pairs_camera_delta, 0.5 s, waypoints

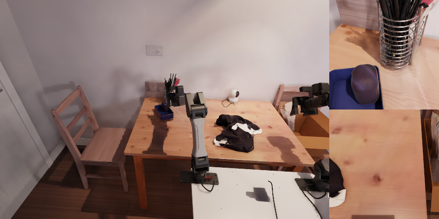R 811 33 1076, 3 18 98, 100 3 -4, 74. L 68 -36 1361, -24 -10 97, 97 -13 23, 74. Camera 852, 0 -83 -55

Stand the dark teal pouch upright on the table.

R: position x=+0 y=+0 z=+0 | L: position x=-24 y=+12 z=+37 rotation rx=+0.3 ry=-3.3 rz=-2.6
